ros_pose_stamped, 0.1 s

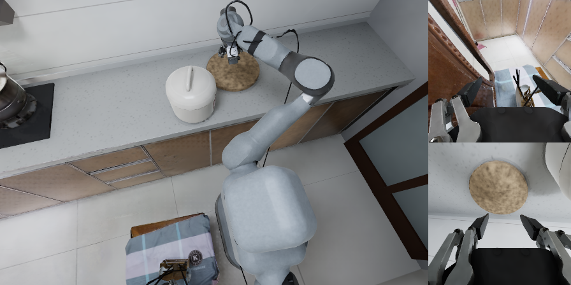R -101 -766 620, -14 -49 -86, 99 -7 -13, 71. L 424 220 323, 81 -10 -58, -15 -99 -3, 100. Camera 147 25 1382, -9 -40 -91, -98 21 0
right_pose: {position: {x: -0.1008, y: -0.7664, z: 0.6204}, orientation: {x: 0.695, y: 0.670, z: -0.228, w: 0.130}}
right_gripper: {position: 0.0707}
left_pose: {position: {x: 0.4241, y: 0.2203, z: 0.3233}, orientation: {x: 0.886, y: -0.073, z: 0.457, w: 0.021}}
left_gripper: {position: 0.1004}

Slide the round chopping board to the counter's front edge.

right_pose: {position: {x: -0.0906, y: -0.8188, z: 0.5861}, orientation: {x: 0.649, y: 0.709, z: -0.259, w: 0.097}}
right_gripper: {position: 0.0505}
